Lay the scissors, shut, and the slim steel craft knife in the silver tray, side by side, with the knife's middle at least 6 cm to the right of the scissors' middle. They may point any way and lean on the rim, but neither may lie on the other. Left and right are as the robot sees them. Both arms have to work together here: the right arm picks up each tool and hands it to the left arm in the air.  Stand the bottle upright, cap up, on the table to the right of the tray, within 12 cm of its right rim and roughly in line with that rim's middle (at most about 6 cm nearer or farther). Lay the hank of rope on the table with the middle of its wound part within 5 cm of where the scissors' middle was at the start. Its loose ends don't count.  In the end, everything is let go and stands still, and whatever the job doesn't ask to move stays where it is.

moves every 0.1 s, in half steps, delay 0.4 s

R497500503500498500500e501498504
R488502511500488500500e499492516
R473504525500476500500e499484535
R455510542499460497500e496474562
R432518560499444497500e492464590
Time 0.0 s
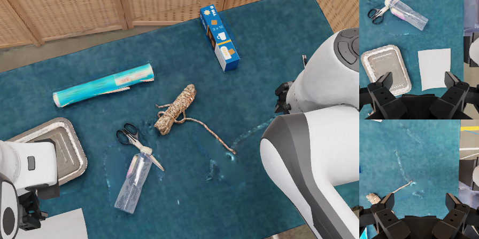C570 R559674302502600502525501403085e584592185 L437677271501600498521498402085e462592157

R412528576497432497500e482456618
R394540587496420494500e473454641
R377552592496410494500e460458660
R359566595494402494500e446466672
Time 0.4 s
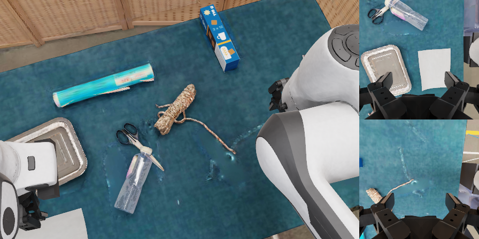C570 R555674305501600503536502407085e584591188 L437677271501600498521498402085e462592157

R345580592494396494500e431478677
R333594586494392494500e417492681
R323608577494388494500e406506678
R318620562496388494500e396522670
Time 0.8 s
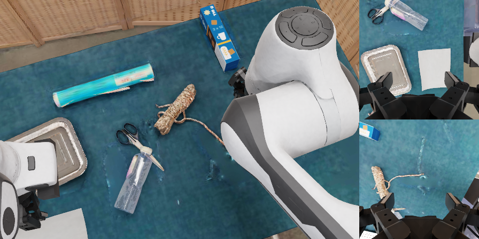C570 R538679316501600504574501433085e581586207 L437677271501600498521498402085e462592157

R316630549495388496500e389538659
R320638536495392496500e385550645
R329640522497398497500e384562630
R341638511499404497500e385568612
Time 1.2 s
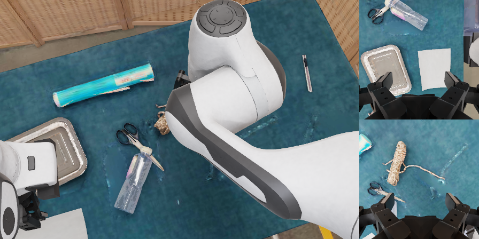C570 R513692325502600503598499482085e570585229 L437677271501600498521498402085e462592157

R360632504498412499500e392570593
R379620498498422499500e404570576
R401604499500436500500e417564559
R424584500500450500500e435554544
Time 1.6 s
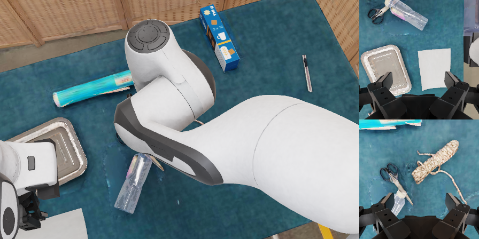C570 R486711326501600501594499535085e556591246 L437677271501600498521498402085e462592157

R448558506502464501500e454540531
R471534512503478499500e470526520
R487518515503488499500
R495508515503492499500
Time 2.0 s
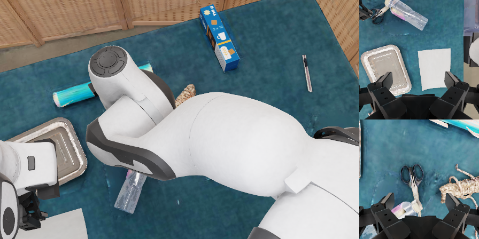C570 R472725323500600499578500562085e545598255 L437677271501600498521498402085e462592157

R498508512503494499500
R499508510
R499510508
R500510506
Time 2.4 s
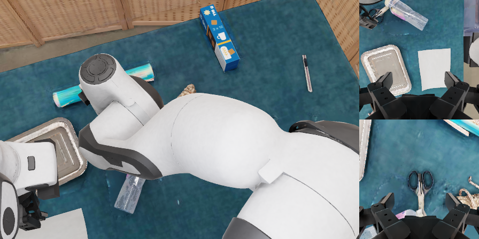C570 R467730322500600499572501570085e540602258 L437677271501600498521498402085e462592157

R498508506
R497506503
hold
hold
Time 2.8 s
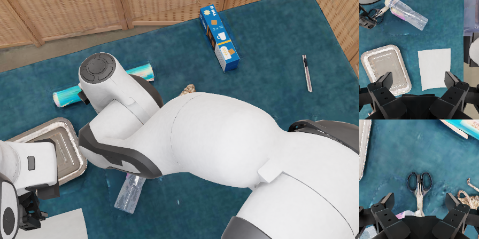C570 R467730323500600500570500571085e540602258 L437677271501600498521498402085e462592157

hold
hold
hold
hold
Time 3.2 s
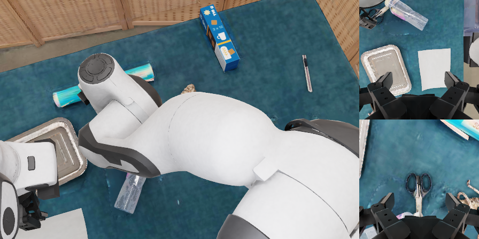C570 R466731324501600500570500572085e539603259 L437677271501600498521498402085e462592157

hold
R501514496
R501528496
R502548494500498500493
R502560492500498500493
R502554492
R504548493
R504538495
R503530497
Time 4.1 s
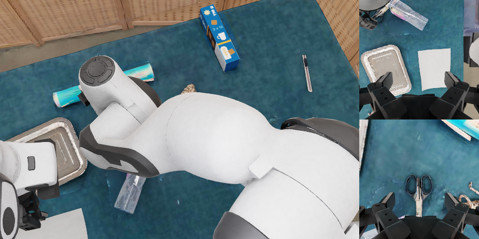C570 R466734324500600500569500572080e538604260 L437677271501600498521498402085e462592157

R503524497
R503522499
R501520498
R501518498
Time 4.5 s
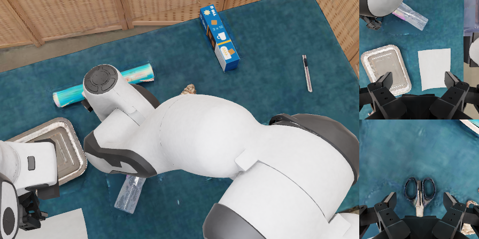C570 R466742323500600500569500572078e536607262 L437677271501600498521498402085e462592157

R501516498
R501514498
R500510500
R500508500
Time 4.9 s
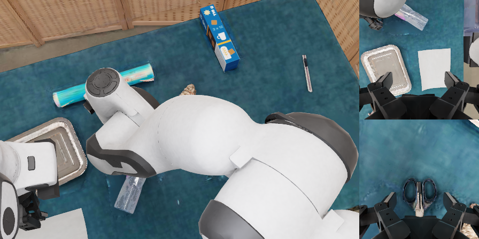C570 R466745323500600500569500572078e535609263 L437677271501600498521498402085e462592157

R500506500
hold
hold
hold
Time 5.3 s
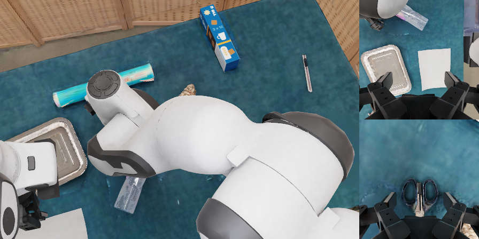C570 R466747323500600500569500573078e534610264 L437677271501600498521498402085e462592157

hold
L501502503
R500504500 L501502504501500498500
L502504507501500496500
R500504500 L503508509502500494500
R500504500 L504510514502500492500
R500504500 L505514516504500489500
R500504500500500500460 L506518521502500486500
R498502499500500500460 L507520523503500484500
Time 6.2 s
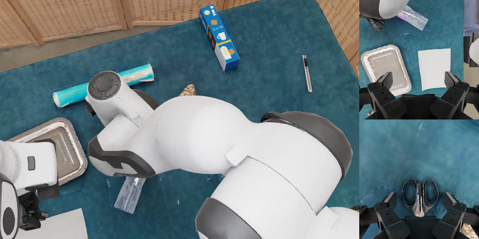C570 R466748323500600500569500573078e534610264 L437677271501600498521498402085e462592157

R498502499500500500460 L508524526503502484494
R498500499500500500460 L510524528503502484494
R500502500500500500460 L509524530504502482495
R500502500500500500460 L509524530504502482500
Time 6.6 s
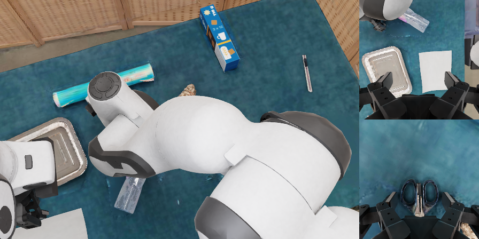C570 R467748323500600500569500573064e534610264 L437678273505600500522499402085e462591158

R504494508500502500460 L508524532504500482500
R508488515 L508524532504500482500
R511488525 L508524534504502480500
R515488532 L508524534504502480500
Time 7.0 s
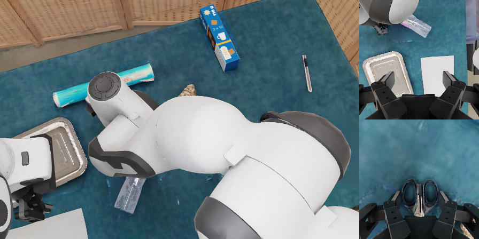C570 R466748323500600500569500573060e534610264 L438680275511599501522499402078e460590160

R518488533 L506524533504502482494
R520490536 L506524533504500482494
R518488527 L508524534504500482495
R513486517 L507524536504500482500
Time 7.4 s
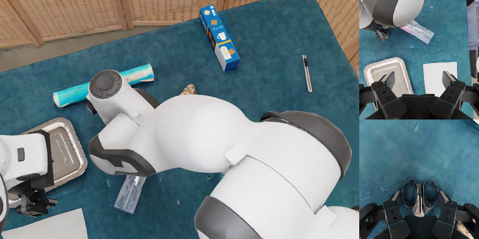C570 R467748325500600501569499572060e534610264 L439683278518598503522499402078e458589164

R508466507494496498490 L505524535506502483500
R506444500494496498490 L505524535506502483500
R507418492494496498490 L504522533505502485500
R509394486494498498490 L505522531503500484500
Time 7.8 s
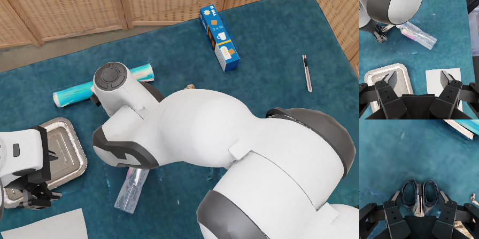C570 R469747330500600502570499571060e535611265 L440685281526596505522499403071e455587168

R511398480494498498490 L503518528504500489500
R511408472494510498490 L503520528504500487494
R514426465494522500490 L505522531504500487494
R515446461494538500490 L504524533505500485494
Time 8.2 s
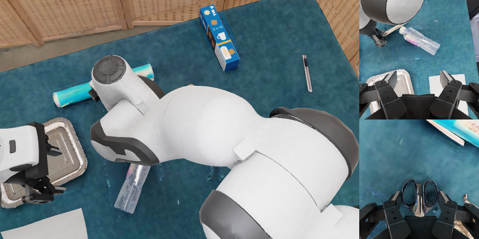C570 R469742332500600503570498572060e536609265 L441688284533594507522499403071e453586172

R516460457492548499490 L503526535503500484500
R516468457492554499490 L503526535503502484500
R516470459492556499490 L503526535505502485500
R516470459494558500490 L501526534505500485500
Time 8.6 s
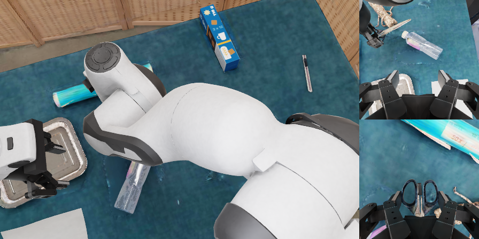C570 R468730332500600503573498568060e539604261 L442689287539592508523499403064e452585176

R516468459493558502490 L501526534505500485500
R516468457493558502490 L501526534505500485495
R518468458491558501490 L501528534505500485495
R519468456491560501490 L501528534505500485495
